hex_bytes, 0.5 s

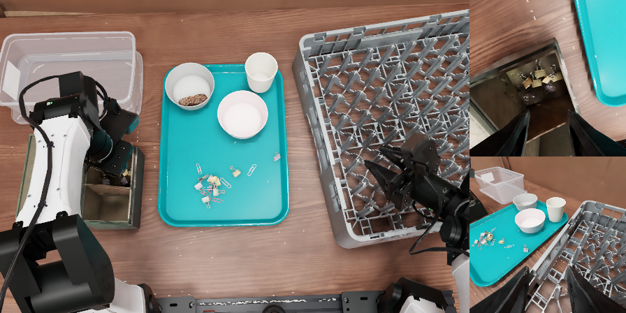R 260 702 219, -62 40 67, 74 1 67, 39. L -258 784 234, 1 100 -1, 94 -1 -35, 40. Camera 906, -1 95 30, 100 1 0

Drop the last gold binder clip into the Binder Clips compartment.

80080080080080080092F89EADC8658017E44F7915
